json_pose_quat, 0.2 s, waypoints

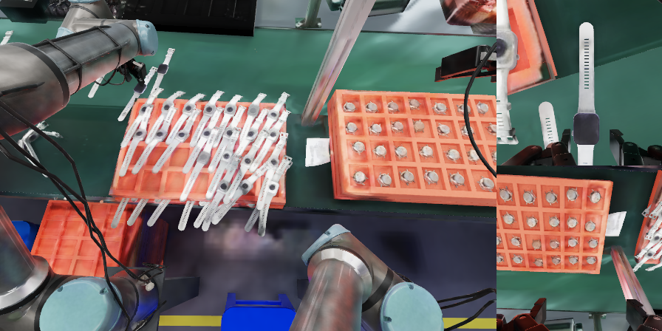R 378 -358 424, 49 0 -87, -1 100 0, 87. L 689 403 46, 0 0 -100, 34 94 0, 47. Camera 72 -6 755, 39 1 -92, 2 -100 0
{"right": {"position": [0.378, -0.358, 0.424], "rotation": [0.254, -0.003, 0.967, -0.001], "gripper": 0.087}, "left": {"position": [0.689, 0.403, 0.046], "rotation": [0.002, 0.171, 0.985, 0.000], "gripper": 0.047}}

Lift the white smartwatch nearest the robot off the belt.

{"left": {"position": [0.685, 0.402, 0.023], "rotation": [-0.001, 0.171, 0.985, -0.001], "gripper": 0.046}}
